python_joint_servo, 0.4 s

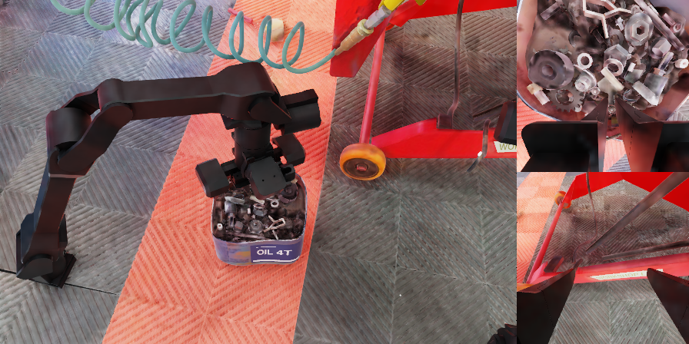R joints 1 68 65 -39 0 1, 347 -394 257, 76 1 -65, 1 -100 -1, 86. L joints -58 120 108 -80 1 82, 206 63 118, -4 2 -100, -63 77 4, 7. Camera -200 -50 790, 54 13 -83, 24 -97 0
right.servo_j([0.021, 1.179, 1.137, -0.674, 0.001, 0.010])
right.gripper.move(0.086)
left.servo_j([-1.019, 2.091, 1.889, -1.402, 0.019, 1.437])
left.gripper.move(0.007)

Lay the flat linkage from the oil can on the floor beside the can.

left.servo_j([-1.019, 2.093, 1.911, -1.421, 0.019, 1.438])
left.gripper.move(0.000)
